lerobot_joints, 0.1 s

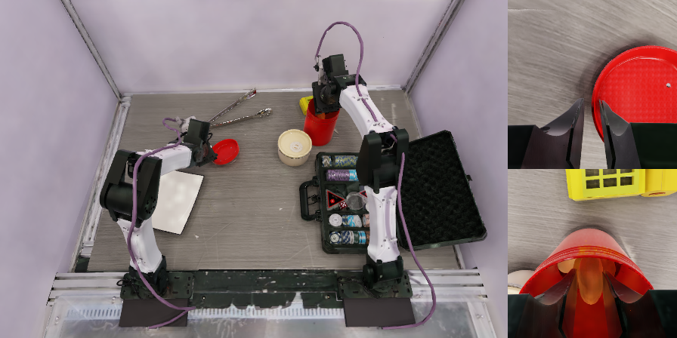R joints 10 134 124 -45 0 0, 556 -203 116, 56 10 -82, 18 -98 -1, 23. L joints -17 110 62 -6 -12 -39, 428 188 30, 62 2 -79, 35 -90 25, 14. Camera -167 5 971, 50 2 -87, 0 -100 -3
{"right_j1.pos": 10.0, "right_j2.pos": 133.9, "right_j3.pos": 123.7, "right_j4.pos": -44.9, "right_j5.pos": 0.3, "right_j6.pos": 0.0, "right_grip.pos": 27, "left_j1.pos": -16.8, "left_j2.pos": 110.0, "left_j3.pos": 62.5, "left_j4.pos": -6.1, "left_j5.pos": -11.6, "left_j6.pos": -38.8, "left_grip.pos": 16}

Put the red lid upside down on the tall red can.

{"right_j1.pos": 10.1, "right_j2.pos": 134.2, "right_j3.pos": 126.1, "right_j4.pos": -47.1, "right_j5.pos": 0.4, "right_j6.pos": 0.1, "right_grip.pos": 39, "left_j1.pos": -16.8, "left_j2.pos": 109.1, "left_j3.pos": 63.1, "left_j4.pos": -7.4, "left_j5.pos": -11.6, "left_j6.pos": -38.7, "left_grip.pos": 0}
